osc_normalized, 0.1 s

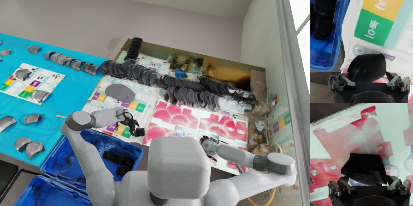R 415 -387 65, 42 -28 -86, 58 81 1, 89. L 502 155 64, 0 -34 -94, 100 -2 0, 88. Camera -88 24 1332, 56 0 -83, 2 -100 1

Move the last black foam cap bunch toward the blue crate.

[0.000, 0.000, 0.000, -0.004, -0.002, 0.003, -0.09, 0.006, 0.000, 0.003, 0.005, 0.001, 0.014, -0.09]
